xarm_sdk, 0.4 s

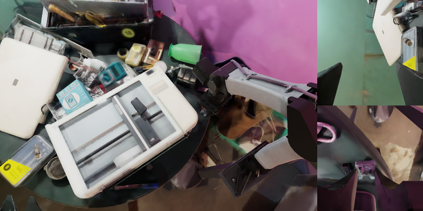R 257 -284 14, -3 -16 -99, -98 -17 6, 26. L 284 330 191, 80 -59 -12, -12 4 -99, 86. Camera 150 7 764, 28 -18 -94, -53 -85 1
right.set_servo_cartesian([256.6, -284.4, 14.0, 176.5, -8.5, -79.6])
right.set_gripper_position(257)
left.set_servo_cartesian([284.0, 329.8, 190.6, -96.9, -2.5, -126.1])
left.set_gripper_position(842)

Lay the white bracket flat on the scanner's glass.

right.set_servo_cartesian([256.0, -284.8, 62.2, 187.5, -10.6, -80.7])
right.set_gripper_position(0)
left.set_servo_cartesian([283.9, 329.6, 190.5, -96.9, -2.6, -126.1])
left.set_gripper_position(849)
